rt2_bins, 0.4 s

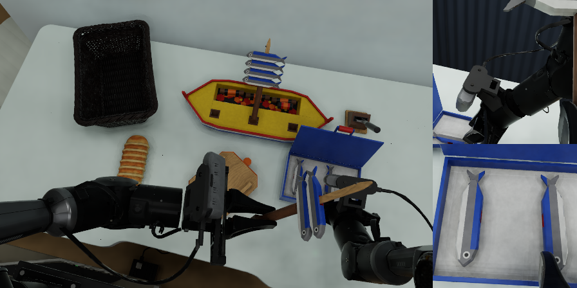R 333 -235 74, 60 3 -80, 6 -100 0, 30. L 213 -70 314, 16 -97 -15, -98 -18 13, 14. Camera 116 -16 823, 36 8 -93, 23 -97 0

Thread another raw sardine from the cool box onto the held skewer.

0 128 128 128 128 128 128 174 128 128 128 128 128 128 255
